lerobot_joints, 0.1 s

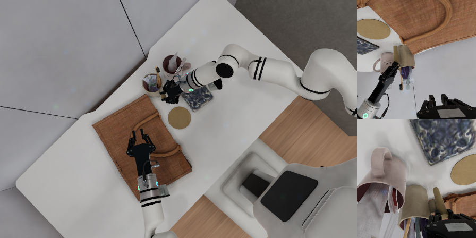R joints 70 111 -117 -24 85 43 134, 507 17 97, 33 50 -80, -83 55 0, 21. L joints -25 -72 157 87 92 -31 27, 463 173 216, 81 -51 -30, 56 83 9, 20. Camera 369 82 916, 5 -5 -100, -73 -69 0
{"right_j1.pos": 70.2, "right_j2.pos": 110.9, "right_j3.pos": -117.0, "right_j4.pos": -23.9, "right_j5.pos": 85.1, "right_j6.pos": 42.5, "right_j7.pos": 133.7, "right_grip.pos": 33, "left_j1.pos": -25.3, "left_j2.pos": -72.0, "left_j3.pos": 157.5, "left_j4.pos": 87.1, "left_j5.pos": 92.2, "left_j6.pos": -31.1, "left_j7.pos": 27.0, "left_grip.pos": 32}

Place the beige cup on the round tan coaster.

{"right_j1.pos": 70.3, "right_j2.pos": 110.9, "right_j3.pos": -116.9, "right_j4.pos": -23.7, "right_j5.pos": 85.2, "right_j6.pos": 42.5, "right_j7.pos": 133.5, "right_grip.pos": 11, "left_j1.pos": -25.3, "left_j2.pos": -72.0, "left_j3.pos": 157.5, "left_j4.pos": 87.1, "left_j5.pos": 92.2, "left_j6.pos": -31.1, "left_j7.pos": 27.0, "left_grip.pos": 34}
